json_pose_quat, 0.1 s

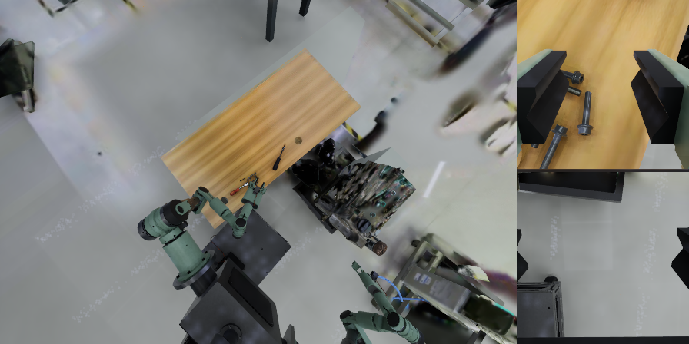R 404 -459 139, 26 0 -97, -2 -100 -1, 75. L 379 272 68, 67 23 -71, 28 -96 -5, 37. Camera 311 221 1191, 10 9 -99, 68 -73 0
{"right": {"position": [0.404, -0.459, 0.139], "rotation": [0.004, -0.992, 0.011, -0.129], "gripper": 0.075}, "left": {"position": [0.379, 0.272, 0.068], "rotation": [0.076, -0.917, -0.120, -0.373], "gripper": 0.037}}

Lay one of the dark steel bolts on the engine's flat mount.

{"left": {"position": [0.328, 0.268, 0.070], "rotation": [0.051, -0.917, -0.117, -0.379], "gripper": 0.038}}
